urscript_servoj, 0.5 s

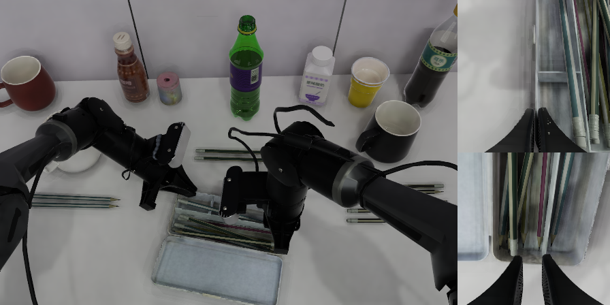R joints 38 109 -81 -2 66 -44, 289 -71 63, 0 1 -100, 99 -11 0, 13. L joints -11 123 -86 -46 65 112, 372 81 28, -15 -65 -75, -98 21 2, 2. Camera 5 1 713, 55 1 -84, 0 -100 -1
servoj([0.6664, 1.9060, -1.4084, -0.0419, 1.1453, -0.7703]) # right
rq_move(221) # right
servoj([-0.1925, 2.1401, -1.4971, -0.7966, 1.1427, 1.9493]) # left
rq_move(250) # left

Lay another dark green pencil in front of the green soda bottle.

servoj([0.7744, 2.0092, -1.5488, -0.0476, 1.1862, -0.6400]) # right
rq_move(224) # right
rq_move(255) # left
